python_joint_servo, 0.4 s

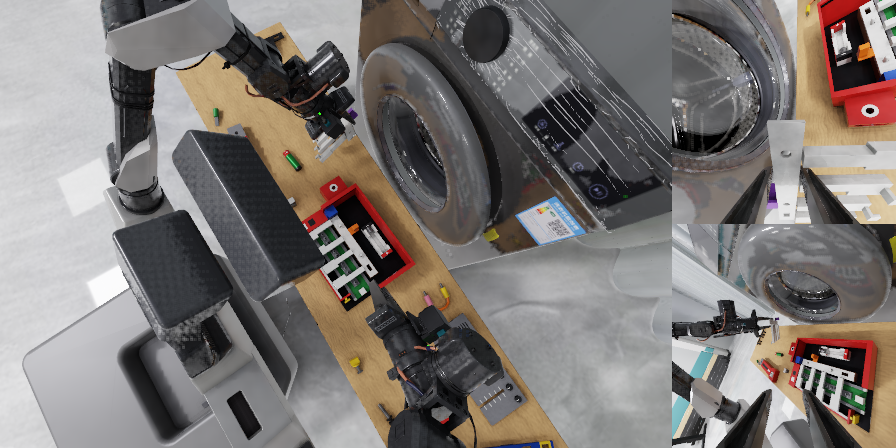R joints 25 72 -39 -2 33 19, 255 -130 609, 21 79 -57, 31 -61 -73, 24. L joints -17 100 -59 -6 -1 81, 424 205 495, 50 -24 -83, -86 1 -51, 21. Camera 186 -105 1167, 13 19 -97, 83 -56 0
right.servo_j([0.433, 1.261, -0.688, -0.029, 0.584, 0.325])
right.gripper.move(0.024)
left.servo_j([-0.297, 1.749, -1.036, -0.107, -0.019, 1.408])
left.gripper.move(0.021)

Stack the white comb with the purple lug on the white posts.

right.servo_j([0.565, 1.282, -0.588, -0.350, 0.629, 0.425])
left.servo_j([-0.394, 1.657, -0.937, -0.209, -0.127, 1.337])
left.gripper.move(0.006)
